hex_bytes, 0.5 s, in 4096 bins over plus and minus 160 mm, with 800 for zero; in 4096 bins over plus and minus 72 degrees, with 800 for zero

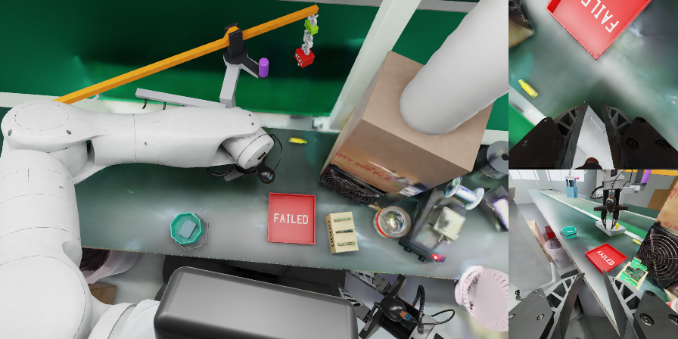R 195 770 -25, -66 51 55, 64 0 77, 36. L -3 844 248, 7 100 6, -75 9 -65, 27. Camera 907, 0 96 28, 100 0 0

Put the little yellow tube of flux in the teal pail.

8008008008008008008FC8541F48E38C78183FCAE1
